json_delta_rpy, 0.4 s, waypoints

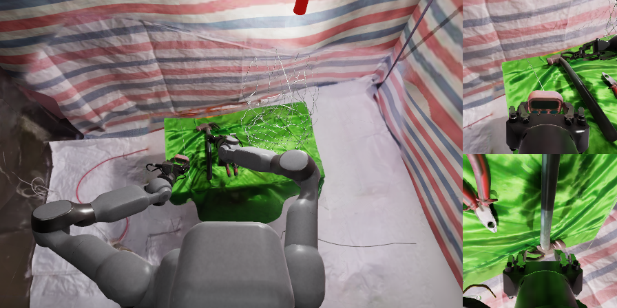R 678 69 59, 64 31 -70, -9 94 34, 58. L 526 220 80, 72 -13 -68, -21 -98 -4, 70. Camera 67 -32 1264, 38 0 -92, 1 -100 0

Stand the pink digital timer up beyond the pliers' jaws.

{"right": {"position": {"x": -31.1, "y": -31.6, "z": 25.5}, "rotation": {"roll": 0.4, "pitch": -0.2, "yaw": 0.3}, "grip": 0.79}, "left": {"position": {"x": 10.9, "y": -16.2, "z": 8.8}, "rotation": {"roll": -0.4, "pitch": -0.4, "yaw": 0.6}, "grip": 0.33}}
